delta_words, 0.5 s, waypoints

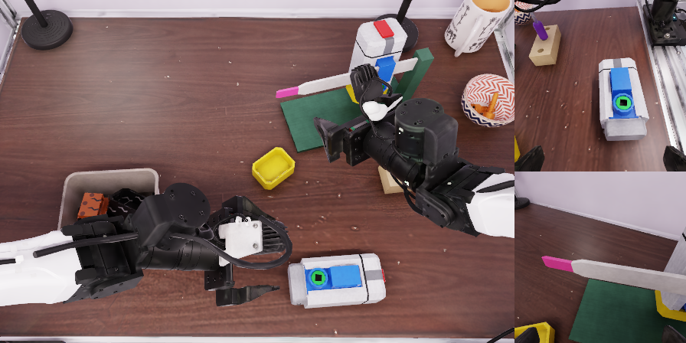R 146 573 381, -45 39 80, 87 1 48, 94. L 19 587 146, 85 52 7, 4 7 -100, 93. Camera 723, 0 90 43, 100 0 0

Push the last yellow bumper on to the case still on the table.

R left 72 down 95 near 85 tipnear 5 ccw 9 tipright 3 open 1 L right 15 down 65 near 27 tipnear 4 ccw 2 tipleft 3 open 1
